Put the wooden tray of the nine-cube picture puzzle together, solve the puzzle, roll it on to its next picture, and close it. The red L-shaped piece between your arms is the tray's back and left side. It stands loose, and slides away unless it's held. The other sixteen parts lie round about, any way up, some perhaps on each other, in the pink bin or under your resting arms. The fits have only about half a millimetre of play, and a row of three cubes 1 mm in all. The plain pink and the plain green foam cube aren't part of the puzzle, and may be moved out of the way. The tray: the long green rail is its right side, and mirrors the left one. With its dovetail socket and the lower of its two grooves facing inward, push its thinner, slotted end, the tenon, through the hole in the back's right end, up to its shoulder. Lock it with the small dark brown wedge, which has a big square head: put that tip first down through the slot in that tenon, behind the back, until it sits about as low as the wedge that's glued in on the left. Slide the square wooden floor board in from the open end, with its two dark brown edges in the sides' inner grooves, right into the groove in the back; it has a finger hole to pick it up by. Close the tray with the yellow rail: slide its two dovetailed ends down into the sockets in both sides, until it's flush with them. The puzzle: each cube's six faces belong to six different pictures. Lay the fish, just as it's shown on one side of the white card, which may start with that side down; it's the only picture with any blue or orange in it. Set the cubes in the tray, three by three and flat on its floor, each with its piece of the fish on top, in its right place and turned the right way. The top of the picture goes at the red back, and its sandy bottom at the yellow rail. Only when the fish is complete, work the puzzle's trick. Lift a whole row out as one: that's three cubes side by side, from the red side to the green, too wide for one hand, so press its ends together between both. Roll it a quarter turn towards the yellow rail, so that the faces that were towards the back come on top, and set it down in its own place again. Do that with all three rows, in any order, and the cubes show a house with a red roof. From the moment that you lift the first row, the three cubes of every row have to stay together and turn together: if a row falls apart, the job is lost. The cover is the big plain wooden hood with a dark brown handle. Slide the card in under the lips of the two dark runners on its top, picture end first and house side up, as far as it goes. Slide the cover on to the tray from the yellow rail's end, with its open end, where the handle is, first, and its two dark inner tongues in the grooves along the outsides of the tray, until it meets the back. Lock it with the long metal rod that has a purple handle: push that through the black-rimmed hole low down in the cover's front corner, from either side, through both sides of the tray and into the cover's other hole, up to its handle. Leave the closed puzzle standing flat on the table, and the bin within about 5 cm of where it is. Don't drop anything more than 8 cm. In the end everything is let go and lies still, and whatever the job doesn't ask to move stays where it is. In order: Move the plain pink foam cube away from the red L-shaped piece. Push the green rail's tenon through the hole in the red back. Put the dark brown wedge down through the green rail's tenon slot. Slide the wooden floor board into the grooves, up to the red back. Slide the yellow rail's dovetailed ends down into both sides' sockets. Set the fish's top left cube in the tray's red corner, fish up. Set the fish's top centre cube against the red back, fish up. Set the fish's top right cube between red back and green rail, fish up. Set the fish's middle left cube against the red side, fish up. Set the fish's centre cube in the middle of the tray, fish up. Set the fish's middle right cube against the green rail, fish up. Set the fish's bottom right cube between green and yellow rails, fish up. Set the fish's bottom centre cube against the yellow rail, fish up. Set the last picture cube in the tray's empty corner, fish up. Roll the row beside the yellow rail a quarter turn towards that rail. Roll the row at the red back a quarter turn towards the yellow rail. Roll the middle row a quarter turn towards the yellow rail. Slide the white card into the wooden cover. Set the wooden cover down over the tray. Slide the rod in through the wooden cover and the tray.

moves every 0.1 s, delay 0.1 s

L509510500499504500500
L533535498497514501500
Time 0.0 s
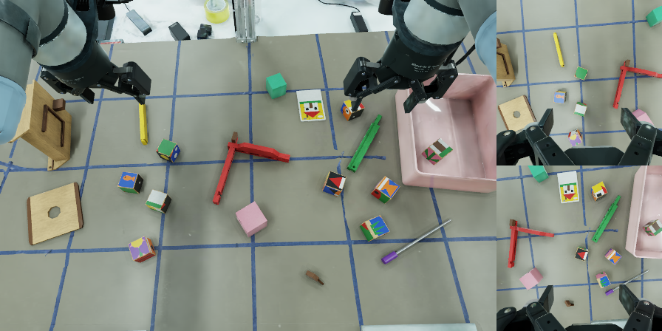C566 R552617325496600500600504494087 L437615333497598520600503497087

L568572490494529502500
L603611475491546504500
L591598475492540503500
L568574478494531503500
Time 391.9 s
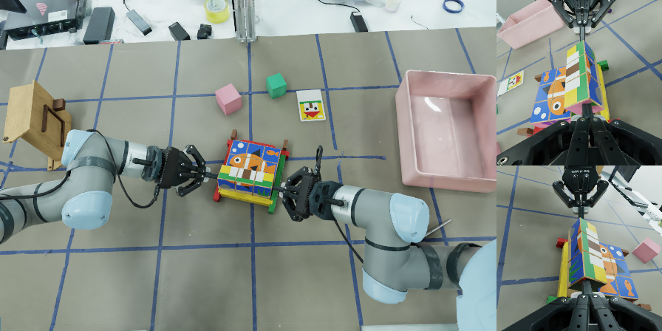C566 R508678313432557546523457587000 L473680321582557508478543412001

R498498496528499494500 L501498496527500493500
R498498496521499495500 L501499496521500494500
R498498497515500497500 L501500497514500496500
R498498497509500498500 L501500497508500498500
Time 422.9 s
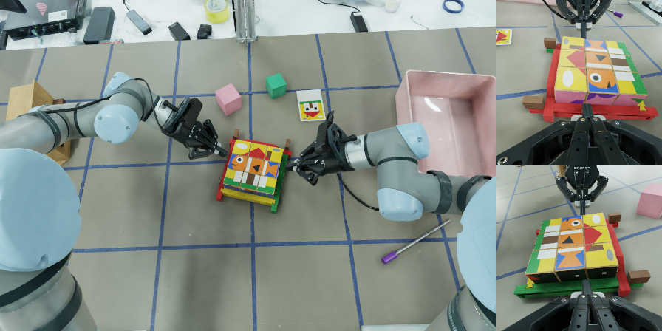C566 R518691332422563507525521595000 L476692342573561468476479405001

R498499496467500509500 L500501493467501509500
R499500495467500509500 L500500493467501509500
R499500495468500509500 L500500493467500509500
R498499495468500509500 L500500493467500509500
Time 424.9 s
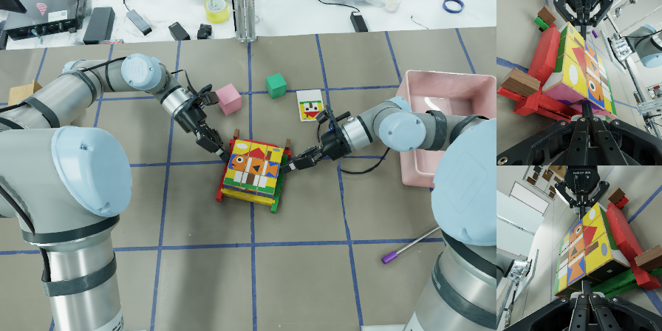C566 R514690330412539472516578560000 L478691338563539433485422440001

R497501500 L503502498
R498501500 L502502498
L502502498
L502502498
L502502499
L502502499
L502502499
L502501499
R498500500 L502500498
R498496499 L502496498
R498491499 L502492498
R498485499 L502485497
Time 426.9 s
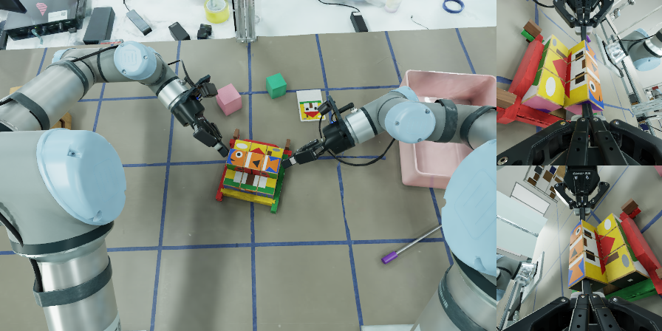C566 R514679329413539472516578560000 L478681337563539433485422440001

R498495500 L502495499
R498497500 L502498499
R498499500 L502499499
R498499500
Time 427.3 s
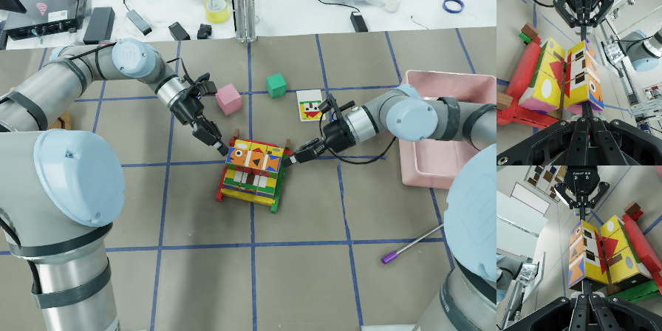C566 R514678329413539472516578560000 L478679337563539433485422440001

R498499500
R498499500
R498499500503499500500 L502499499503500499500
R497499500507499499500 L502499499506500499500
R497499499513500497500 L502499498513500497500
R497499498519500495500 L502499497519500495500
R497499498524500494500 L502499497524500494500
R497499497527500494500 L502499497526500493500
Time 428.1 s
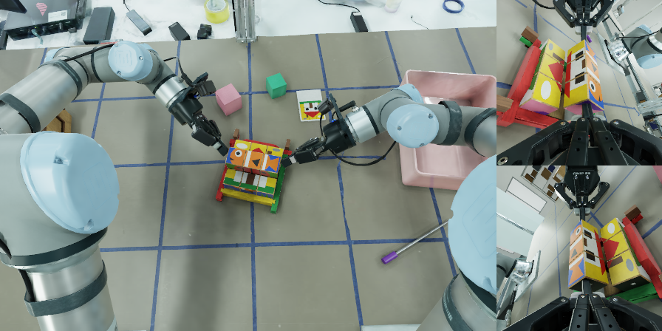C566 R514678329414545476518570569000 L478679337564545438483430431001

R497498497528500493500 L502499496528500493500
R497498497529500493500 L502499496528500493500
R497498497529500493500 L502499496529500493500
R497498497529500493500 L502499496529500493500
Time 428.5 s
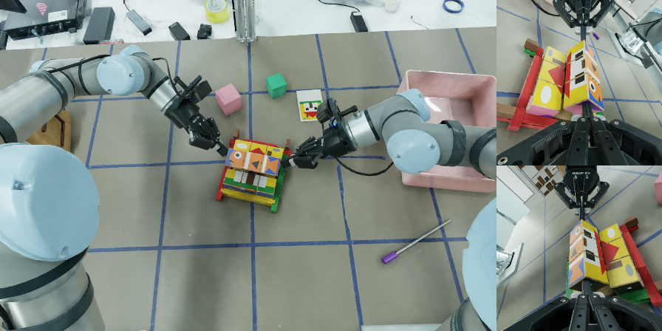C566 R514677328417554488521551583000 L478679336567554450480449417001

R497498497529499493500 L502499496529500493500
R497498497529499493500 L502499496529501493500
R497498497529499493500 L502499496529501492500
R497499496529500493500 L502499495529501492500
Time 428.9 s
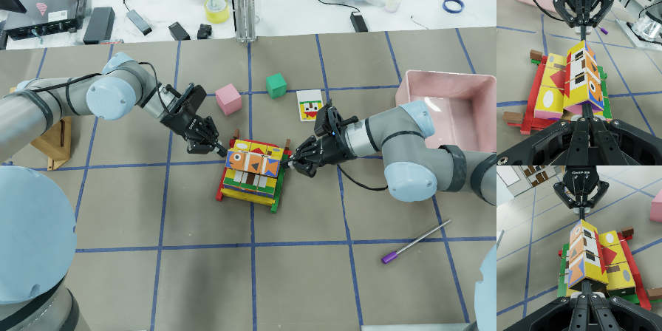C566 R513677328421561504524525594000 L478679336571562466477475406001

R497499496529500493500 L502499495528500492500
R497499496529500493500 L502500495528500493500
R497499497522500495500 L502500496521500494500
R497498497522500495500 L502500496521500495500
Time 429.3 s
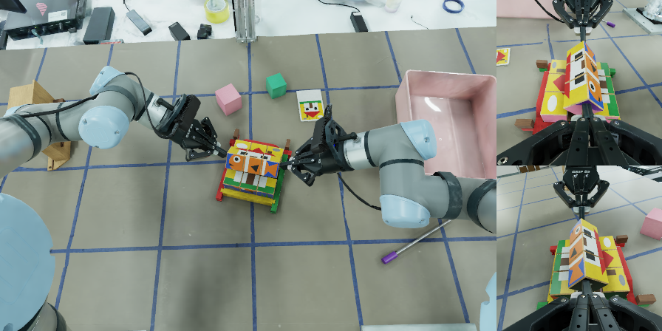C566 R513677327424563517525504597000 L478679335574563479476496403001

R497498497522500495500 L502500496521500494500
R498499498518500496500 L502500496518500495500
R498500497520499495500 L502500496520500495500
R498501497521499495500 L502500496521501495500
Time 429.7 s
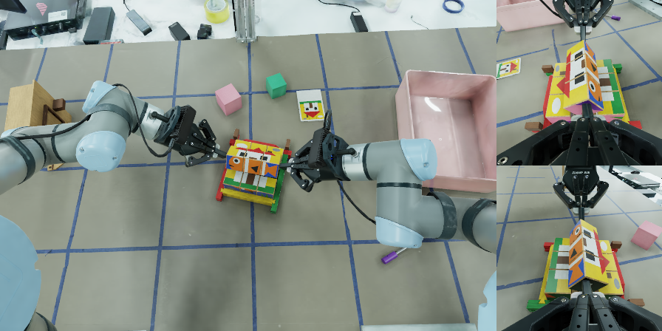C566 R513677327427562528525487596000 L478679335577563490476513404001

R497501497518499496500 L502500496518501495500
R497501497520500495500 L502501496520501495500
R497501497521500495500 L502501496521500494500
R497500497518500496500 L502501496517500495500
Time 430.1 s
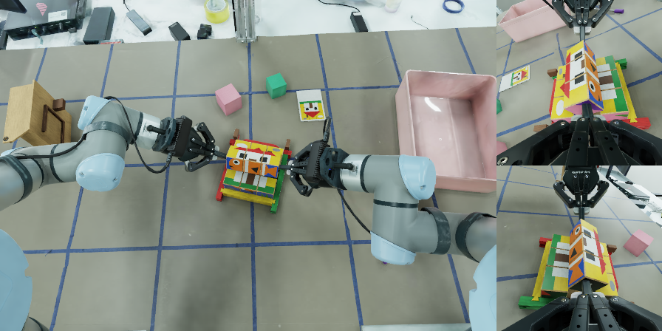C566 R513677326429560538524470592000 L478679335579561500477530407001

R497500497519500495500 L502501496519500495500
R497500497521499495500 L502501496521500495500
R498501497517499496500 L502500496517500495500
R498501498513499497500 L502501496512501496500
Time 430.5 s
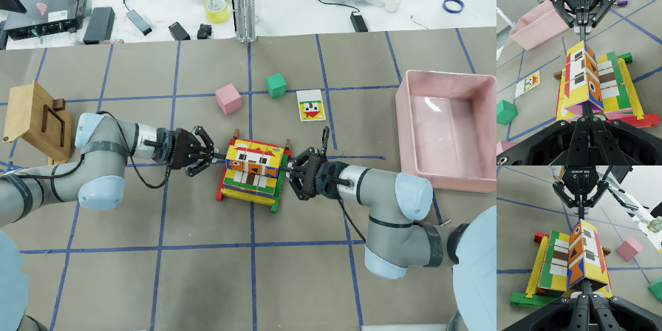C566 R513677326432555548522453585000 L477679334582556511479547414001

R498501498508499498500 L503501497507501498500
R498500498504500499500 L503501497503501499500
R498500499 L502501498
R498500499 L502501498
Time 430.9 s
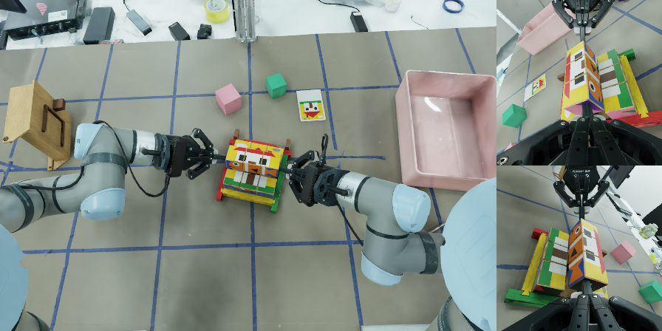C566 R513677326433554551521448583000 L478679334583555513479551417001

R498500499 L502502498
R498501499 L502502498
R497501499 L502502498
R497501499498500501500 L503502499498501499500
R497502499497501501500 L503503500497502500500
R497503499496501501500 L503504500496502500500
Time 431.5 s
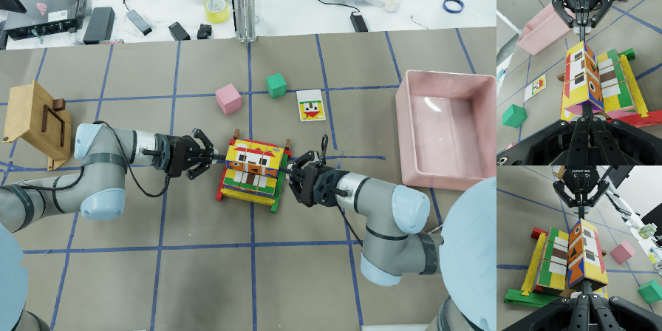C566 R513678326433554551522449583000 L477679334583555512479551416001

R497504499497502501500 L503505501496502500500
R497504500 L503507500497502500500
R497505500 L503507499
R497504500 L503506498
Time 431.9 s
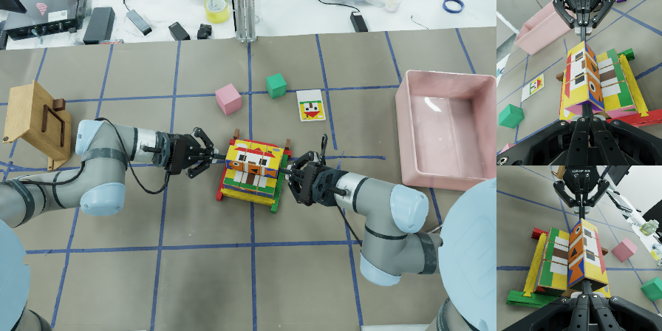C566 R513679326434555551524451584000 L477680335583555510478549416001

R498503500 L503505499
R498502501 L504504499
R498501502 L504503500
R498501503 L504503501
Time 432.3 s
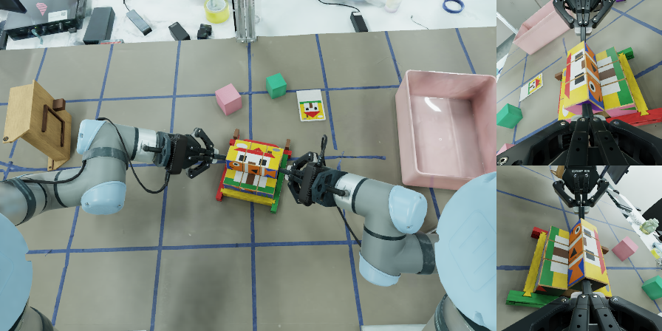C566 R513679326434555551524451584000 L478681335583555509477549416001

R498501502502499500500 L504503500501501499500
R498502500504499499500 L504503499503501499500
R498502499504499499500 L503503498504501499500
R498502498506499499500 L503503497505501498500
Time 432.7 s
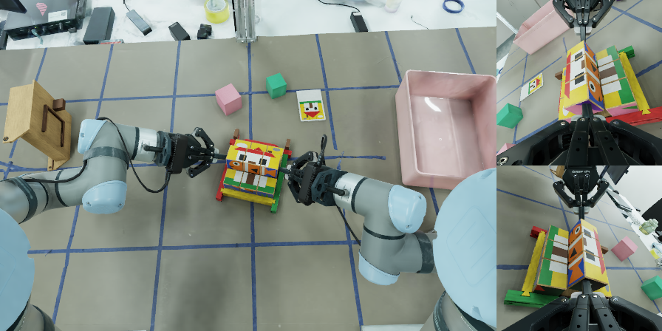C566 R513680326434554552524449583000 L478681336583555510477551417001

R497503497506499498500 L503504496506500498500
R497502498506499499500 L503503496505500498500
R497503497506500498500 L503503496506500498500
R497503497507500499500 L503503495506500498500
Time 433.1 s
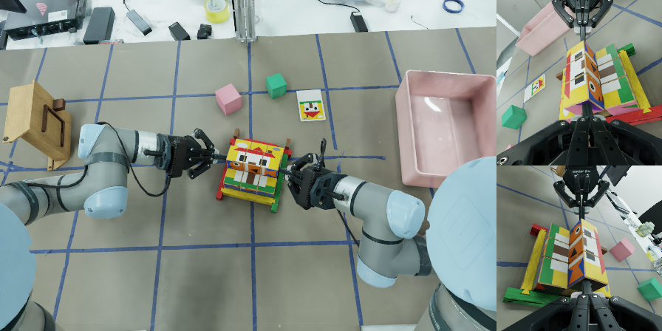C566 R513680326435553555523445580000 L478682335584553513478555419001

R497502497506500499500 L503503495505500498500
R497503498504499499500 L503504496504501498500
R497503498 L503504496
R497503498 L503504497
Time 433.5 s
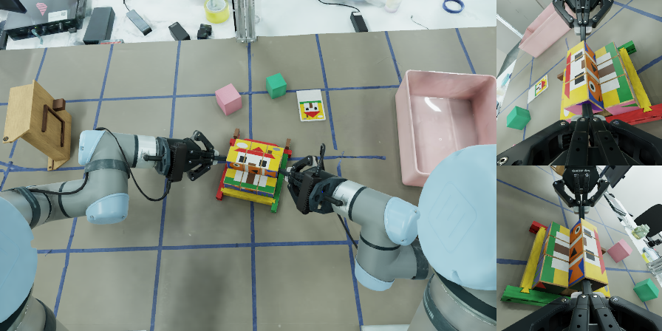C566 R513681326435551557522442578000 L478682335584552515478558422001

R497502499 L503504497
R497501499 L503503497
R497501499 L503502497
R497501499 L503502497
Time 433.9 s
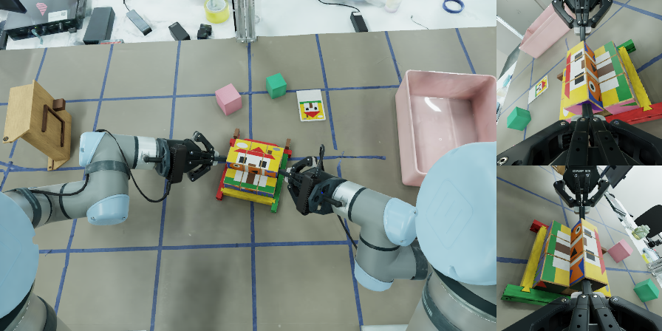C566 R513682326435551557522441578000 L478683335584551516478559422001

R497500499 L503501497
R497500499 L503501497
R497500499 L503501497
R497500499 L503501497
R498503499501500501500 L503504497
R498507499 L503506497500500501500
R498506499 L503506497
R498508499501499502500 L503508497
R498509499501499503500 L503509497500500502500
R498510500502499503500 L503509497
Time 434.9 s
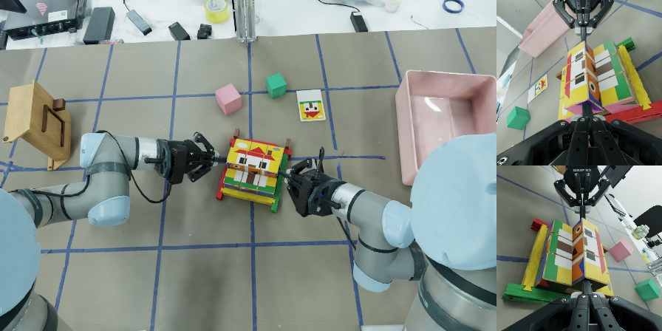C566 R513683326435550557522441578000 L478684335584552516478559423001

R498510500502499503500 L503510497
R498509500 L503509497501500502500
R498508500 L503508497
R498507500 L504508497
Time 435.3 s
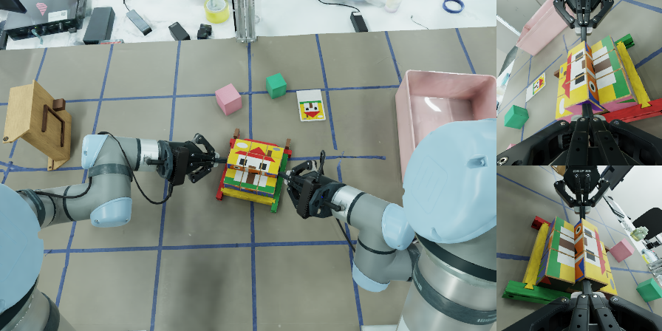C566 R513686326434548558523440577000 L478686335583553517477560423001

R498507499 L504508497
R498506499 L504507497
R498506499 L504507497
R498505499 L504507497
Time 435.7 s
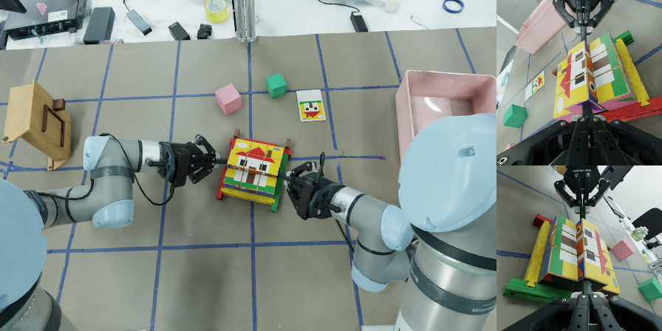C566 R513687326434548558523440577000 L478687335582554517477560423001

R498504499 L504506496
R499503499 L504505496
R500502499 L505504496
L506504496
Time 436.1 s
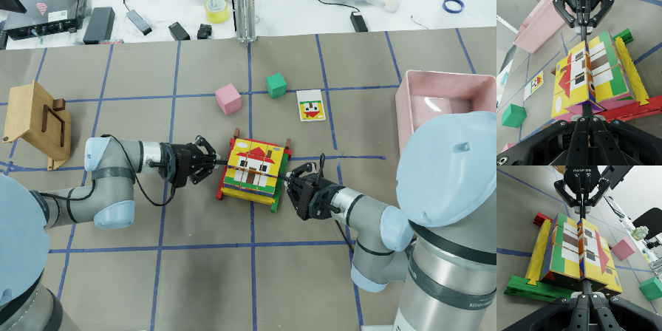C566 R513688326434548558524440577000 L478688335582554517477560423000

R501501499 L506503496
R500500498 L505504496499501498500
R499500498500500499500 L504505496
R498500499 L504505497498501497500
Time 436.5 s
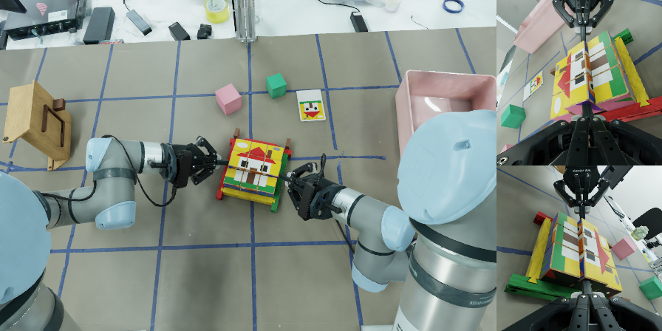C566 R514688326434548558524440577000 L478688335583554517477560423000

R498500499499500498500 L503504497498501497500
R497500499 L503504497498500497500
R497500499499499498500 L502504498499500497500
R497500499499499497500 L502505498499500497500
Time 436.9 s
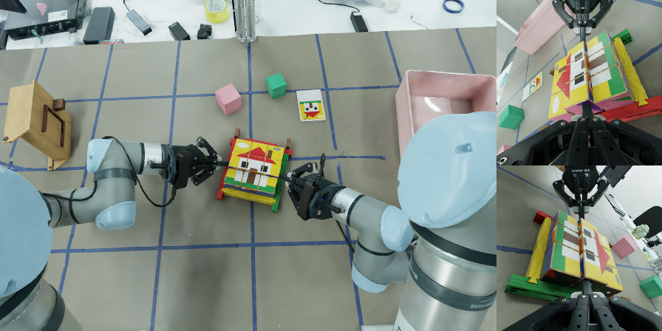C566 R514689326435549558523440577000 L478689335584552517478560423000

R497499499 L502504498499501497500
R497499499 L502504497
R497499499 L503503497
R497499499 L503502497
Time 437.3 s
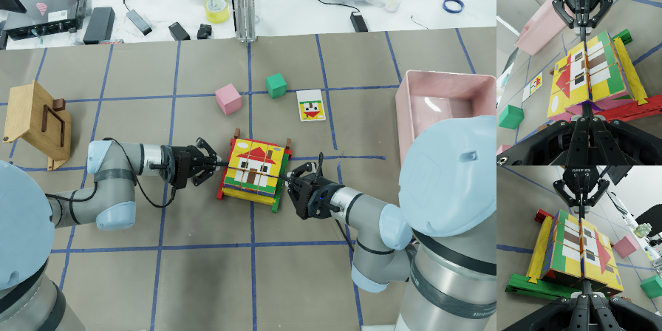C566 R514689326436551557521441577000 L478690335585551516479560423000

R497499499 L503502498
R497499499 L503501498
R497499499 L503501498
R497499499 L503501498
R497499499 L503501498
R498501499 L503503498
R498503499501500500500 L503504498
R498504499 L503506498501500499500
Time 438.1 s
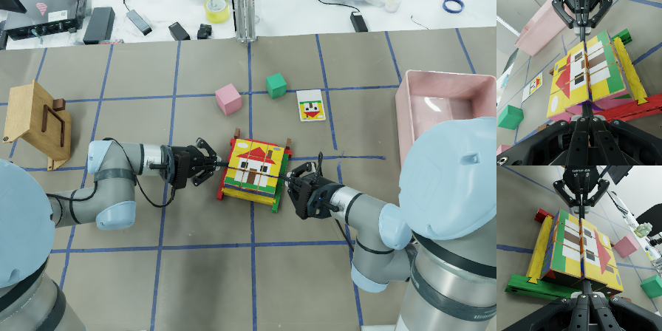C566 R514689326436551557521440577000 L478690335585551516479560423000

R497506500502500500500 L503507499
R499505499 L501506499
R501504499 L500505499
R502502498 L498503499
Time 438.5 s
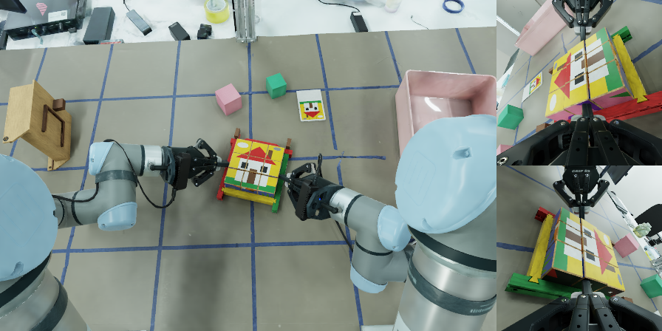C566 R514690326436551558521439577000 L478691335585550517479561423000

R503501498 L497502499
R504501498 L497502499
R504501498 L496502500
R504501499 L496501500
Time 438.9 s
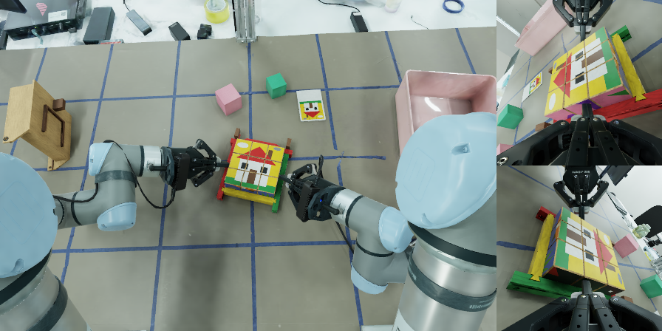C566 R514690325436550558521439576000 L478692335585550517479561423000

R504501499 L496501500
R504501499 L496501500
R504501499 L496501500
R504501498 L496501501
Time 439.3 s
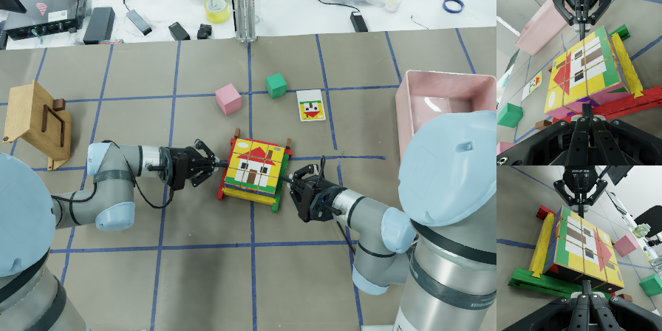C566 R515690325436550558521439576000 L477692335585550516479561423000

R504501498 L496500501
R504501498 L496500501
R504501499 L496500501
R504501499 L496500501
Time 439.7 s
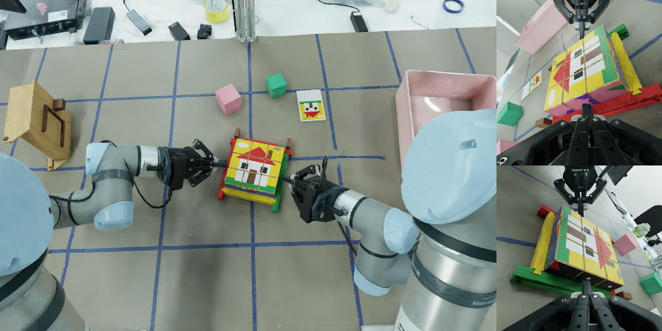C566 R516690325436550558521439576000 L476692335585550516479561423000

R504501499 L497500501
R503501499 L498500501
R502501499
hold
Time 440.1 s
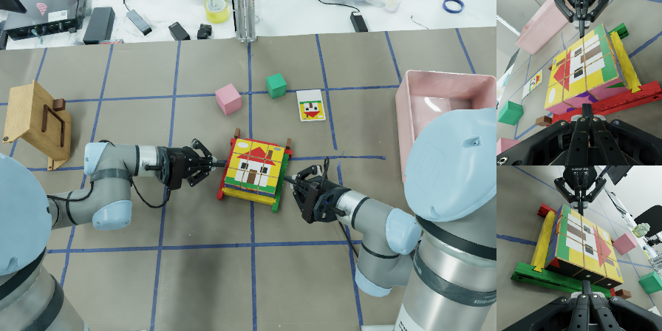C566 R517690324436550558521439576000 L475692335585550516479561423000

hold
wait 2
R501493499 L496487501
R503486499 L493473501
R507471499 L489460502
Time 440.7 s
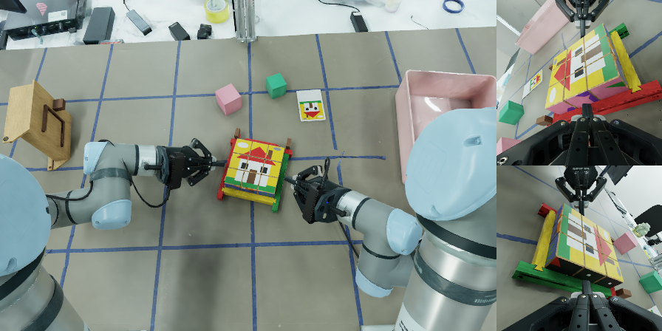C566 R517689324436551558521439577000 L474690336585550516479561423000

R510458500 L487451503
R510458502 L489460502
R509461503 L493472501
R507467505 L496484501
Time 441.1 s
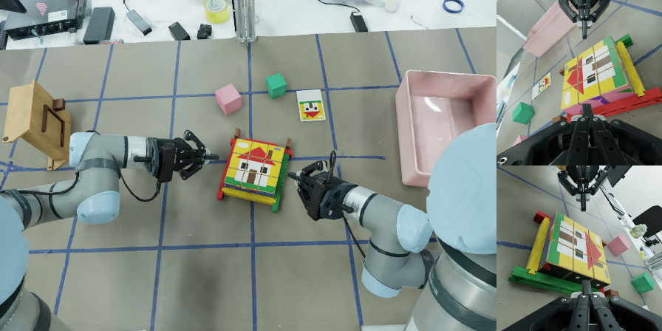C566 R520681324436551558521439577000 L472680336585550516479561423000

R506472505 L498492500
R505475506 L499496500
R504478505
R503480506
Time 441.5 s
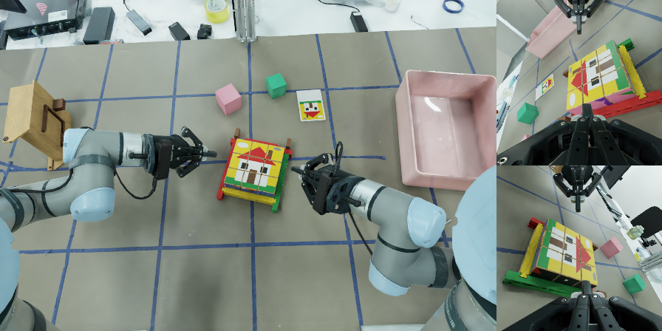C566 R521674325436551558521439577000 L471678336585550516479561423000

R503482507
R502484507
R502485508
R502487507
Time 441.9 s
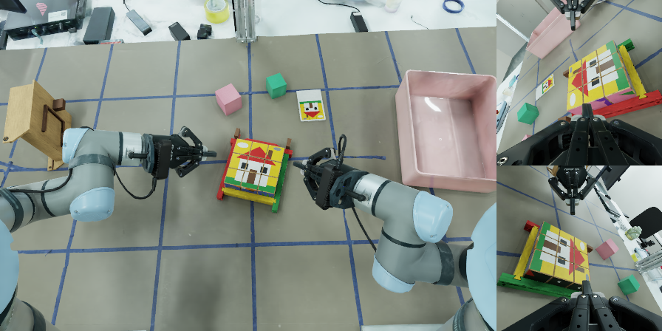C566 R522671327436551558521439577000 L471678336585550516479561423000

R502488507
R502489506
R501490506
R501491505
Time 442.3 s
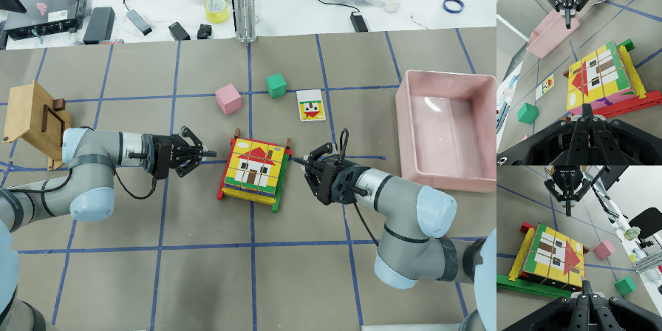C566 R522668328436551558521439577000 L471678336585550516479561423000

R501491505
R501492504
R501492504
R501493504
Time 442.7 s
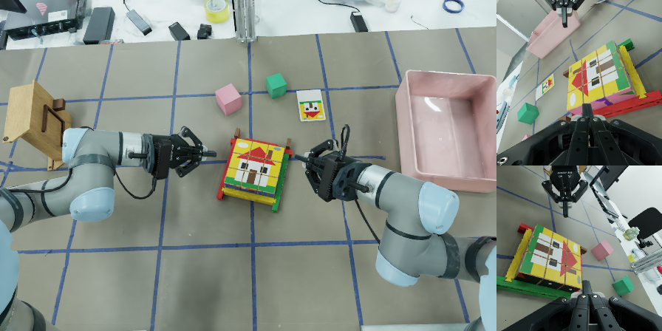C566 R522666329436551558521439577000 L471678336585550516479561423000

R500494503
R500494503
R500494503
R500494503
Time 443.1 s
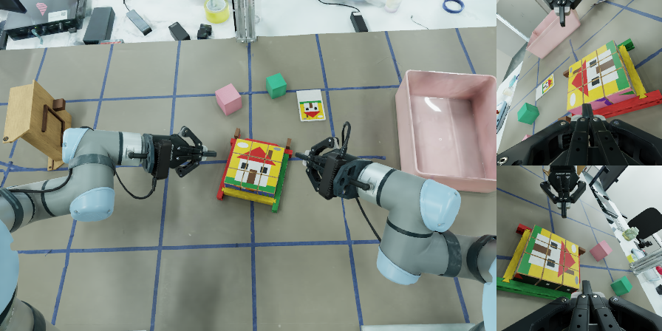C566 R522665330436551558521439577000 L471678336585550516479561423000

R500494503
R501495503
R500495502
R500495502500500500540
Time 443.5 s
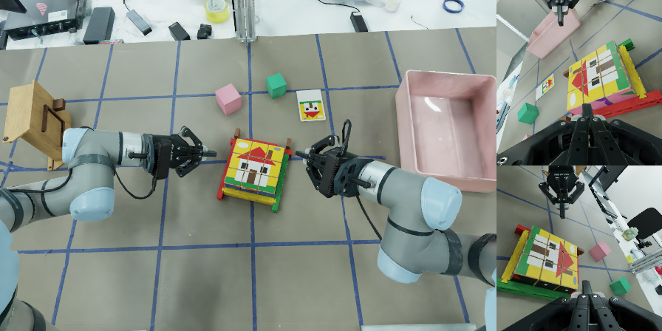C566 R523665330436551558521439577000 L471678336585550516479561423000

R500495501500500500540
R500495501500500500540
R500494501501500500540
R500495501501500500540
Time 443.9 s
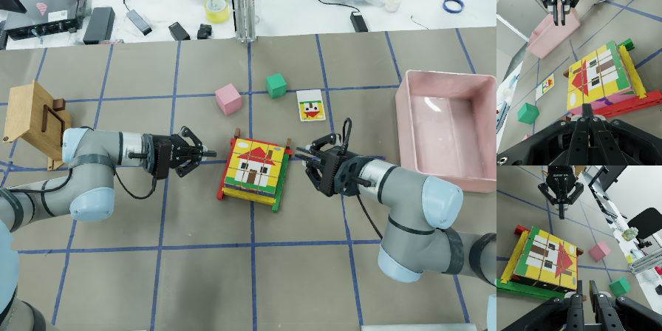C566 R523664330436551558521440577029 L471678336585550516479561423000

R500496501501500500540
R500497501501500500540
R500497501500500500540
R500498501500500500537
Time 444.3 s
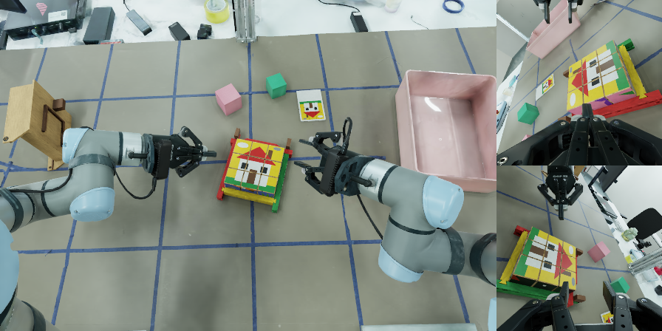C566 R523663330436550558521439577065 L471678336585550516479561423000

R500498501500500500522
R500499500500500500510
R500499500500500500507
hold
